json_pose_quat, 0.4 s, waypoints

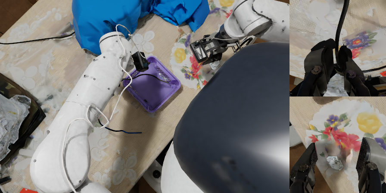R 222 -309 162, 16 41 -90, 90 -43 -4, 60. L 419 -12 173, 9 15 -98, -85 52 0, 4. Camera 204 54 962, 10 -12 -99, -76 -65 0
{"right": {"position": [0.222, -0.309, 0.162], "rotation": [0.136, -0.827, -0.514, -0.182], "gripper": 0.060}, "left": {"position": [0.419, -0.012, 0.173], "rotation": [0.075, -0.487, 0.869, 0.044], "gripper": 0.004}}

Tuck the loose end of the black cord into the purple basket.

{"right": {"position": [0.222, -0.310, 0.162], "rotation": [0.135, -0.827, -0.515, -0.182]}, "left": {"position": [0.419, -0.020, 0.171], "rotation": [0.075, -0.488, 0.869, 0.044], "gripper": 0.000}}
